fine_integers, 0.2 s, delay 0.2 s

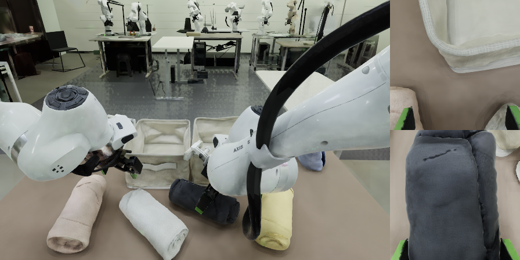R 387 -57 41, 19 35 -92, 87 -49 0, 86. L 431 198 104, 47 -1 -88, -14 -99 -6, 87. Camera -111 -30 556, 87 1 -49, 2 -100 1
38733,-5653,4123,-24891,-14609,-5131,8643,43093,19760,10376,-30132,2409,-7560,8680

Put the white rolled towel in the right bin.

39073,-5396,3360,-24817,-14538,-5287,8680,43090,19739,10382,-30116,2401,-7572,8680
